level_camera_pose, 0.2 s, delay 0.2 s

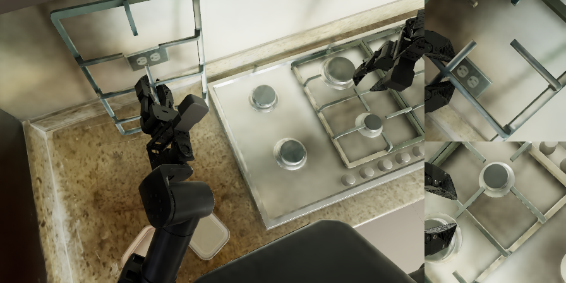R 481 721 429, 0 100 0, -91 0 41, 43. L -157 588 366, -29 24 93, 71 70 4, 30. Camera 812, 0 95 32, 100 0 0
R620680357500600500409500541043 L461647341471524593571570504030

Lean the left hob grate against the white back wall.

L461646345466521592571569511000
